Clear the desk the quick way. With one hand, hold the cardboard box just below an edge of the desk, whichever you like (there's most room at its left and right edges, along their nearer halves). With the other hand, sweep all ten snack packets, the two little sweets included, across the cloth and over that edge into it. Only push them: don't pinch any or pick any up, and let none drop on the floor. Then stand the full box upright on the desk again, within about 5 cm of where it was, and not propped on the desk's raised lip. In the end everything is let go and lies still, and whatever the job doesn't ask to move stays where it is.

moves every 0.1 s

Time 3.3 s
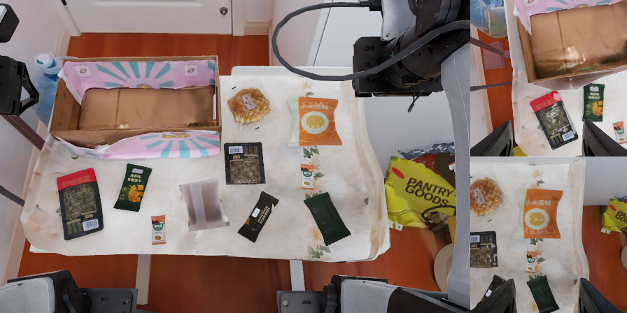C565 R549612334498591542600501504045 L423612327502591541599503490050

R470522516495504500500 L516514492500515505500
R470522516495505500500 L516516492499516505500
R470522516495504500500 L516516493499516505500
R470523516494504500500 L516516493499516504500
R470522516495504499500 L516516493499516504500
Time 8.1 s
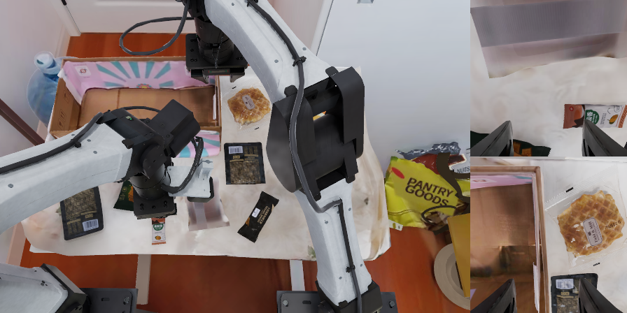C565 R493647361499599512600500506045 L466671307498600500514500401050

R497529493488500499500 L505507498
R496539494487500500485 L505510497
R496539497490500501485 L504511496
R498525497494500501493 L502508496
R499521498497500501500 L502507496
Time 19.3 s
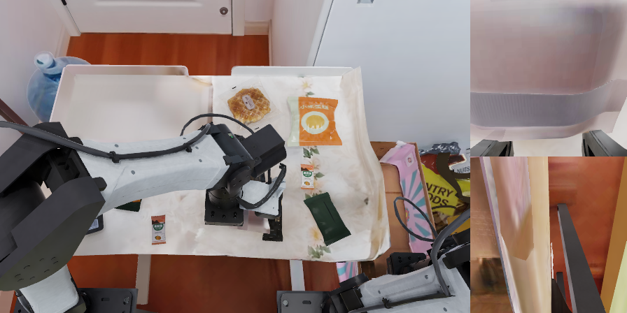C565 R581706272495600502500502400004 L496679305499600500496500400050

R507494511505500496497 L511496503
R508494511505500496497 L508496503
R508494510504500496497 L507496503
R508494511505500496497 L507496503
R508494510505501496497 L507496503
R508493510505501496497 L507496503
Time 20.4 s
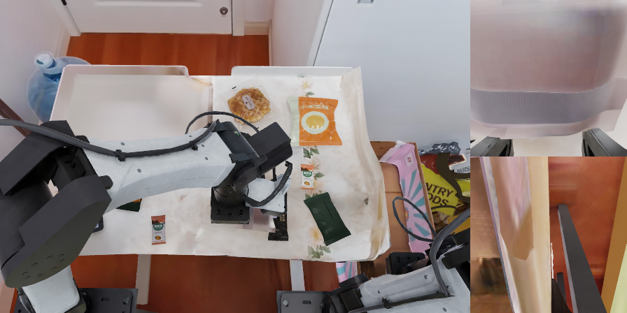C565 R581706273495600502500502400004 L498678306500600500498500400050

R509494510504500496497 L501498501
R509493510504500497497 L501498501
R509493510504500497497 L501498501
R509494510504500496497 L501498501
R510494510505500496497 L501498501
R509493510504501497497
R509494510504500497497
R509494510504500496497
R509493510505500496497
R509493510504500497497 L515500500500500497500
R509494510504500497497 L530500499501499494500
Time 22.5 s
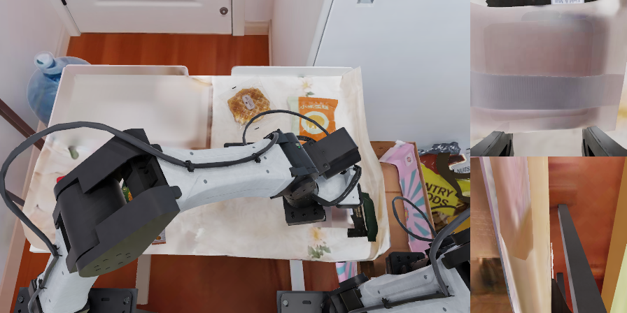C565 R581706273495600502500502400004 L538678307530595504508502400050

R509493510504500496497 L543500504500494489500
R509494510504500497497 L543500505500495488500
R509494510505500497497 L543500506500495488500
R509494510505500497497 L542500507500496489500
R509494510505500497497 L539501506500497490500
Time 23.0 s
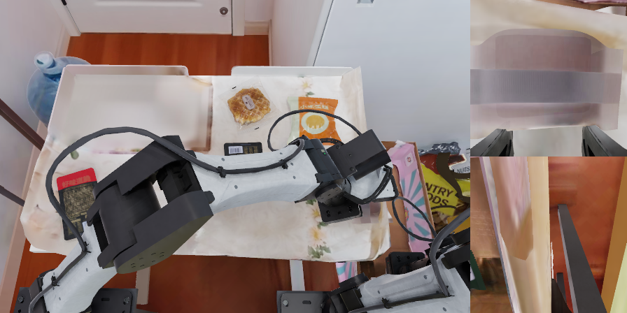C565 R581706273496600502500502400004 L556678309545589507513501401050

R509494510505500497497 L534501505500498491500
R509494510505500497497 L528501504500499492500
R508494510504500497497 L519501504500500495500
R508494510504500497497 L515501504500500496500
R509494509504500497497 L514500504501500496500
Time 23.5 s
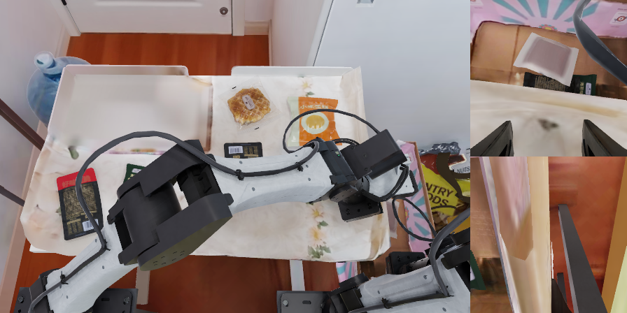C565 R581706273496600502500502400004 L565678311552585508514500401050

R509494509504500497497 L514501504501500496500
R509494509504500497497 L513501503501500496500
R509494509504500497497 L512502503500500496500
R509494509504500497497 L511502503500500497500
R509494509504500497497 L511501503500500497500
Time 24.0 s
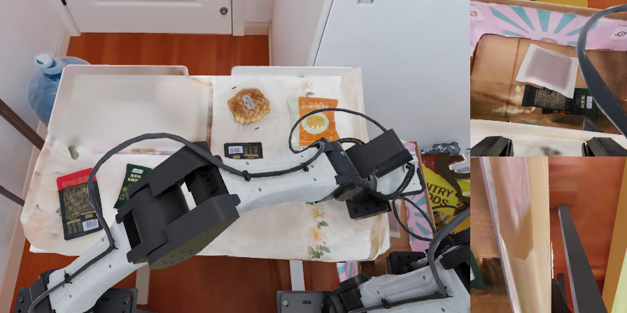C565 R581706273497600503500503400004 L570678312556583508515500401050

R507495508504500497497 L511501503501500497500
R505497507503500498497 L508502502
R503498505 L505502501
R502499503 L503502501
R502499503 L503501502
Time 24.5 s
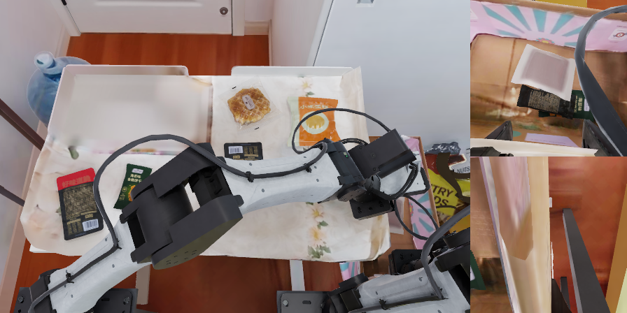C565 R583705274498600505500505400004 L572678312557582508514500401050

R502499503 L502502502
R502499503 L502501502
R502499503 L502502502
R502499503 L502502502
R502499502 L502502502
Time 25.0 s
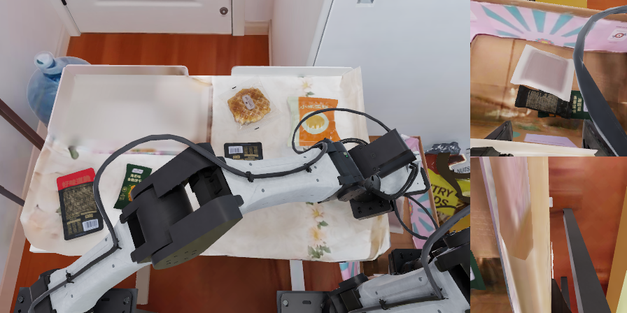C565 R582705275498600505500505400004 L572678312557582508514500401050

R503499502 L502502502
R502499501 L502502502
L502502502
L501502501
L500502501
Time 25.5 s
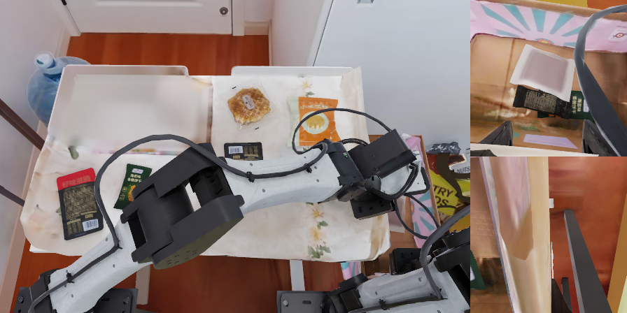C565 R583705275499600506500506400004 L572678312558581509514500401050

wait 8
L491489502
L483477503
L474468502
L468457503
L461457509501501501500
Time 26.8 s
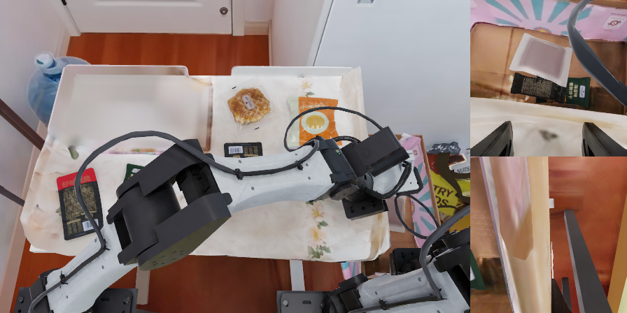C565 R583705275499600506500506400004 L566674311556583508514499401050

L455467512501502504500
L455481511500502506500
L453489509500503507500
L451491508500503508500
L451488508501504507500
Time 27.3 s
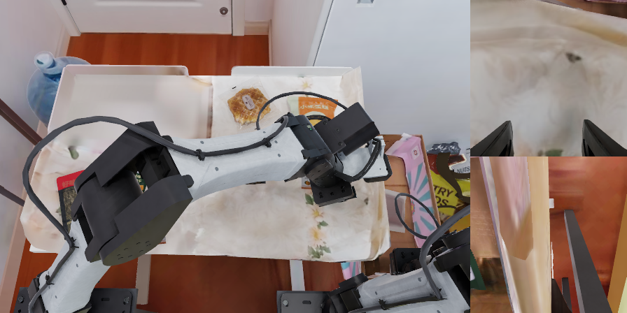C565 R583705275499600506500506400004 L549671315546589505513499401050

L451485510501504506500
L450485510501504506500
L450487509501504507500
L450488509501504507500
L450489508501504507500
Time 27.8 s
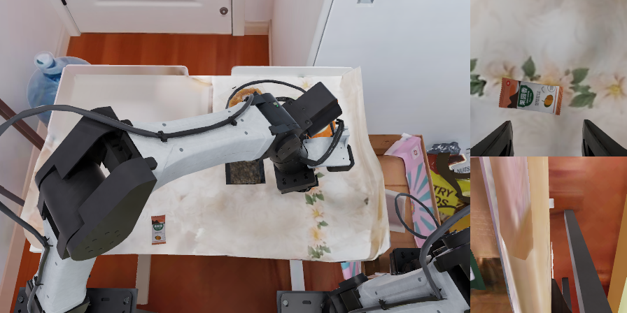C565 R583705275499600506500506400004 L532670320536593503511499401050

L453490508501504506500
L453490508501504506500
L451491508501504507500
L449491508501504508500
L448491509502504508500
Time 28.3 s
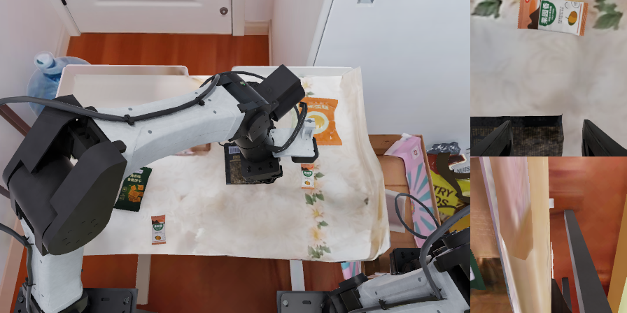C565 R583705275499600506500506400004 L515670324526597500508498400050

L447491509503504508500
L447492508502504509500
L447494507502505510500
L447496507502505511500
L447497506502505511500
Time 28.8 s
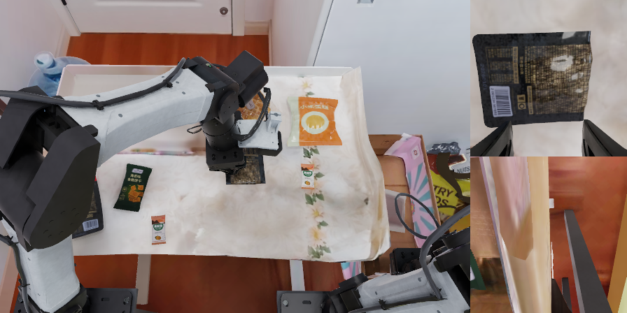C565 R583705275499600506500506400004 L497670329514599499505498400050

L457507505502504508500
L466517503502504505500
L479522497501503503500
L488522495500502502500
L493517494
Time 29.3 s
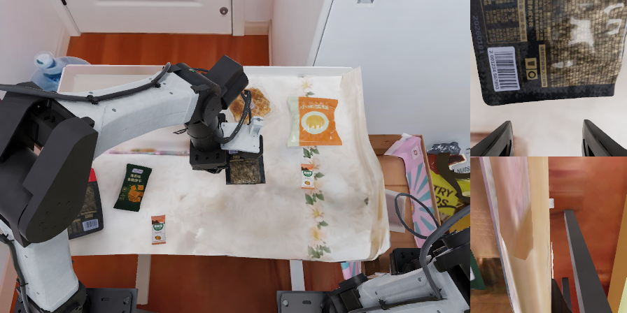C565 R583705275499600506500506400004 L491676331512599502502501400050

L493514493498501503500
L507509493498503501500
L521505495498505499500
L529502496498512496500
L532500497498518494500
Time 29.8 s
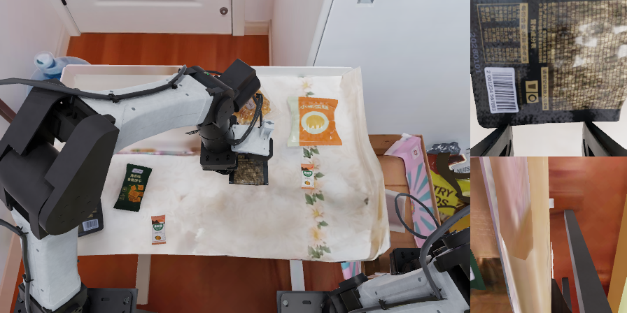C565 R583705275499600506500506400004 L497679332513599501496501400050

L535500494497518493500
L540500492497517492500
L544500489497515492500
L544500485497508492500
L544500483496501492500
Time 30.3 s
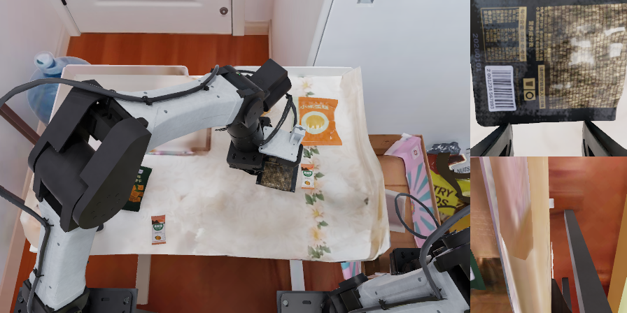C565 R583705275499600506500506400004 L512678331521598497479502402050

L543500482496496493500
L543500482495492493500
L543501483495489492500
L542501485495487492500
L542501486495488492500
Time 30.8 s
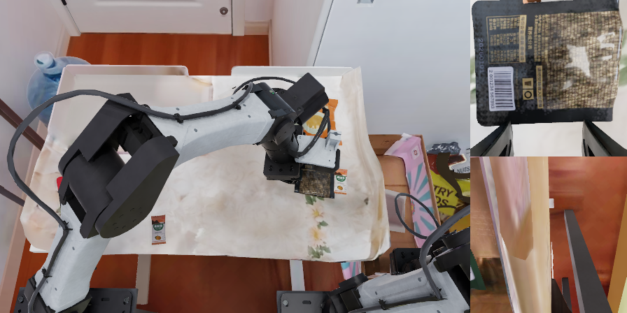C565 R583705275499600506500506400004 L530678327533594499486504401050

L542501488495488492500
L541501489495489492500
L541501491495491492500
L542502492495493491500
L542501493496494491500
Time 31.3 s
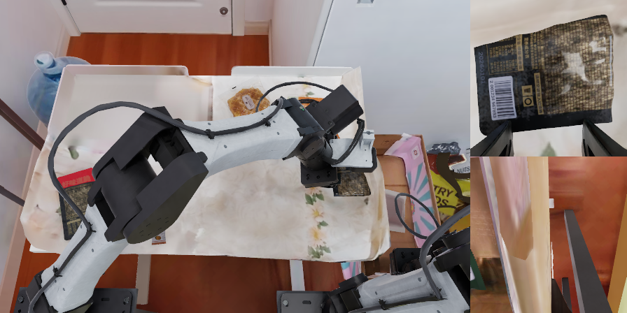C565 R583705275499600506500506400004 L551678324547588502498504400050

L541501493496496491500
L538502493496497492500
L533502493496498493500
L526502494496499494500
L517502494496499496500
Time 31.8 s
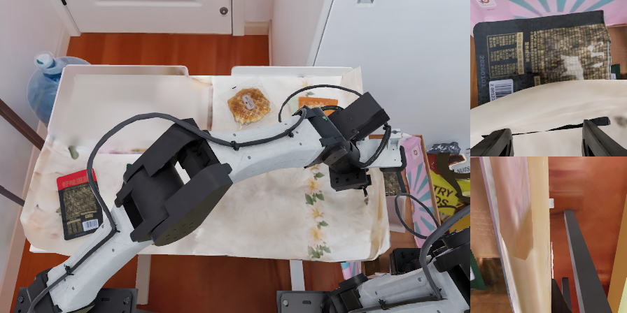C565 R583705275499600506500506400004 L565678324557582502501502400050

L514502495497500497500
L514500496498500497500
L514500496498500497500
L512500495498500497500
L512498496499500497500
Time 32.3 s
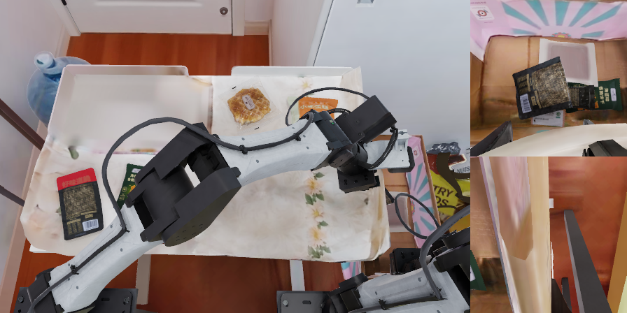C565 R583705275499600505500505400004 L570679324559581502502501400050

L512496497499500497500
L512496497499501497500
L511496497499501497500
L507497497
L505498497
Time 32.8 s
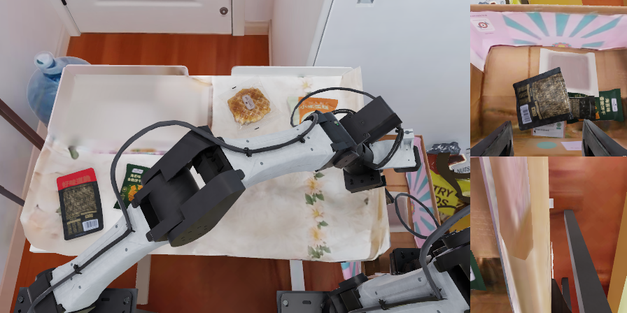C565 R583705275499600505500505400004 L573679324561579502502501400050

L504497497
L503497497
L503497497
L503497496
L503497497
L503497497
L503497497
L503497496
L503497497
L503498497
L502498497
L501499497
L501499497
L501499497
L501499497
L501499497
L501499497
L501499497
L501499497
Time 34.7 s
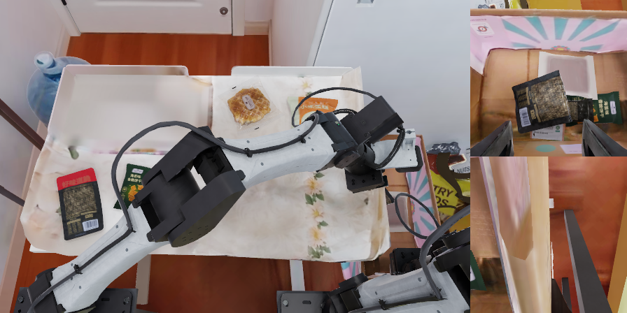C565 R583705275499600506500506400004 L574678323562578501501500400050

L501499498
hold
hold
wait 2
L492489504500498500490
L485478509500495500490
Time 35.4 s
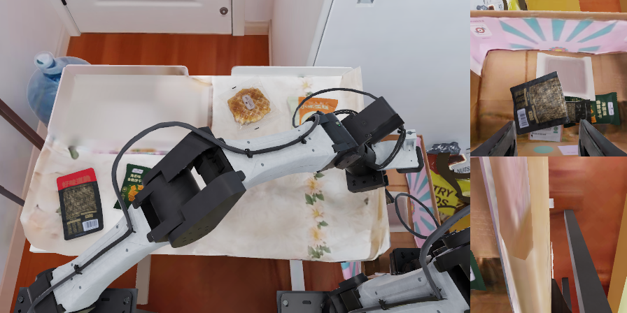C565 R583705275499600506500506400004 L574678323562578501501500400045

L480458513500491501495
L477438517500488501500
L476437531503481498500
L477446543506475494500
L474464549506471495500
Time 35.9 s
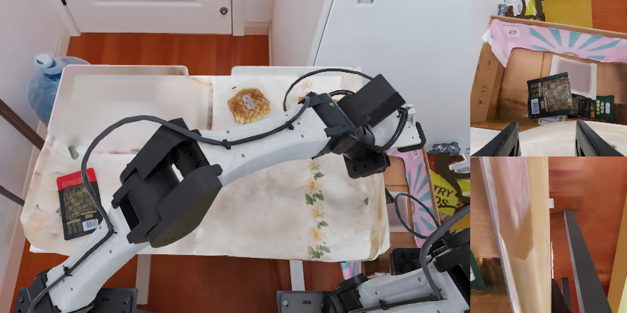C565 R583705275499600506500506400004 L569664328562578510517499401040

L468483549504470499500
L467494549503470500500
L468495550503470499500
L470492552504470499500
L471491553504469498500
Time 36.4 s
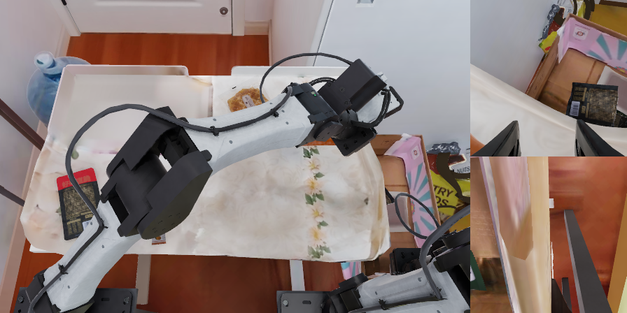C565 R583705275499600506500506400004 L562665344557576531548500412040

L472491553504469498500
L472491553504469498500
L471493554504469498500
L469498553504469499500
L468502550503469499500
